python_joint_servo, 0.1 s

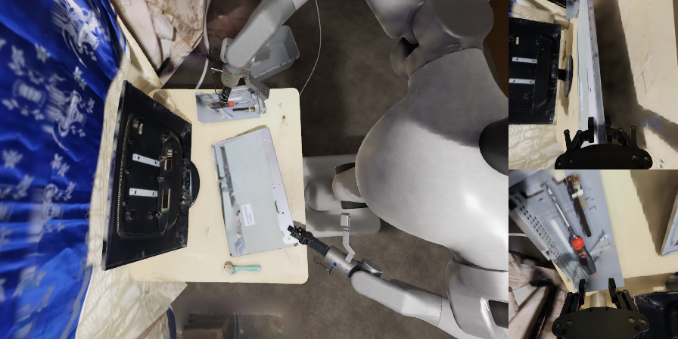R joints 93 65 -121 -96 -44 -30 43, 444 -368 124, 28 -8 -96, 19 98 -3, 36. L joints 54 35 8 -114 62 -16 9, 222 138 79, 73 -57 -38, -50 -6 -86, 16. Camera 355 61 839, -1 -20 -98, -100 7 0
right.servo_j([1.629, 1.137, -2.120, -1.674, -0.769, -0.523, 0.757])
right.gripper.move(0.036)
left.servo_j([0.951, 0.617, 0.144, -1.988, 1.081, -0.283, 0.163])
left.gripper.move(0.016)

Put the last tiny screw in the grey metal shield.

left.servo_j([0.909, 0.589, 0.189, -1.904, 1.116, -0.306, 0.223])
left.gripper.move(0.009)
